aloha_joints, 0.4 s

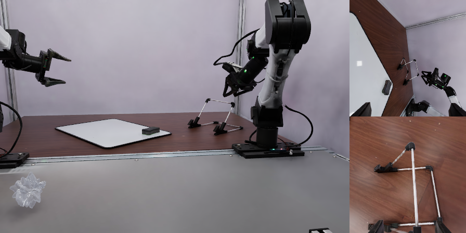R joints -12 59 41 -36 -28 -29, 278 -379 152, 61 35 -71, 46 -89 -4, 55. L joints 0 75 45 4 59 -53, 336 253 240, 46 -86 -22, -11 -30 95, 82. Camera -802 14 270, 97 -15 -18, -15 -99 0
[-0.004, 1.301, 0.781, 0.067, 1.033, -0.930, 0.89, -0.207, 1.032, 0.718, -0.629, -0.488, -0.506, 0.60]

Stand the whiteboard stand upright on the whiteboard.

[-0.004, 1.301, 0.781, 0.067, 1.033, -0.930, 0.89, -0.249, 1.011, 0.708, -0.572, -0.570, -0.554, 0.59]
